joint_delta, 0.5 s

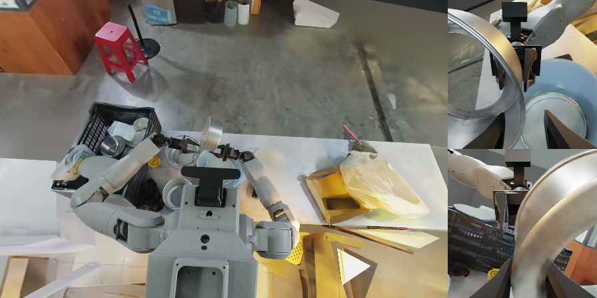R joints -13 -23 32 90 -31 29 58, 507 44 280, 1 95 32, 93 -13 35, 30. L joints 29 60 -46 -106 33 -10 55, 493 120 303, -1 -94 -35, -93 14 -34, 35. Camera -128 -48 1467, 47 2 -88, 5 -100 1

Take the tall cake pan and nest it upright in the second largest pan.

R500500500500500500500470 L503483493499488509493501
